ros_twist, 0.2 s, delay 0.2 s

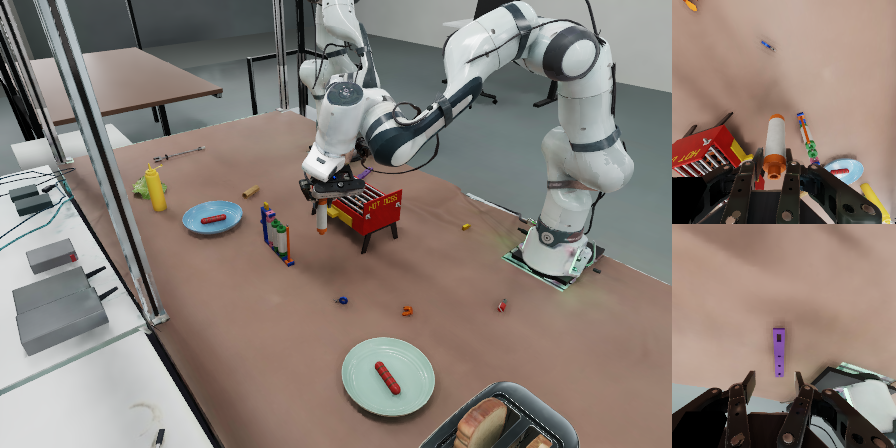R 94 -233 109, -46 -19 -87, 38 -92 0, 53. L 550 139 243, -10 -38 -92, 93 -36 5, 28. Camera 1126 908 806, -53 -65 -55, -78 63 0

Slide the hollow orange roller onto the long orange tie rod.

right_twist: {linear: {x: 0.000, y: 0.000, z: 0.000}, angular: {x: 0.00, y: 0.00, z: 0.00}}
right_gripper: {position: 0.052}
left_twist: {linear: {x: 0.046, y: -0.122, z: 0.053}, angular: {x: -0.13, y: 0.06, z: 0.33}}
left_gripper: {position: 0.000}
